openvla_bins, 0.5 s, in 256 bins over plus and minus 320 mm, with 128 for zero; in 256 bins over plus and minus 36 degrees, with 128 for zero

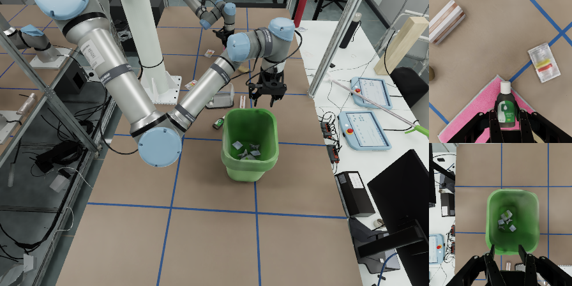R 197 -157 892, 1 57 82, -100 -5 4, 61. L 105 -708 1691, 1 57 82, -68 -60 42, 40. Camera 1021, -1 -57 -82

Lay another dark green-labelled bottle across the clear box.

128 128 128 128 128 128 175 128 122 120 128 128 128 81
